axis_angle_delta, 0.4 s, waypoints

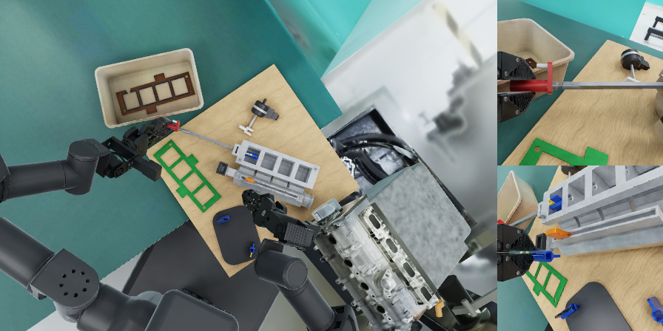R 329 25 174, 9 57 -81, -98 -7 -16, 4. L 396 345 96, 71 -22 -67, -70 -12 -71, 16. Camera 356 33 1532, 4 3 -100, 50 -87 0

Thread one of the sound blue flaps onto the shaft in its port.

right position: 5.8 -0.1 2.0; rotation: 0.04 0.96 0.28 3.8; gripper: 0.0
left position: 0.0 -0.1 0.0; rotation: -0.66 0.60 0.46 0.7; gripper: 0.0
